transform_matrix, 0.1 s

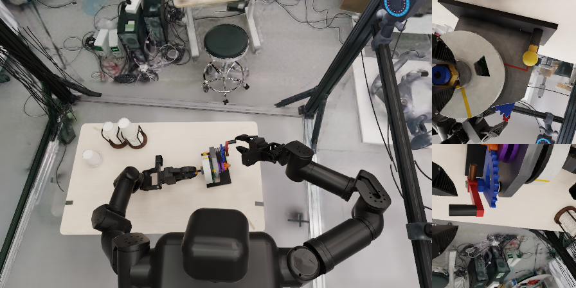R 496 -104 199, 46 60 -66, 75 13 65, 36. L 393 107 87, 17 -99 2, 25 6 97, 26. Camera 48 -5 1288, 38 0 -93, 0 -100 -1
right matrix: -0.476 0.750 0.460 0.496 0.790 0.135 0.598 -0.104 0.386 0.648 -0.657 0.199; gripper: 0.036
left matrix: 0.953 0.251 0.169 0.393 0.159 0.060 -0.985 0.107 -0.257 0.966 0.017 0.087; gripper: 0.026

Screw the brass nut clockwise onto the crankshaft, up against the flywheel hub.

right matrix: -0.476 0.749 0.461 0.496 0.790 0.134 0.598 -0.104 0.386 0.648 -0.656 0.199
left matrix: 0.954 0.249 0.168 0.393 0.159 0.057 -0.986 0.104 -0.255 0.967 0.015 0.087; gripper: 0.000
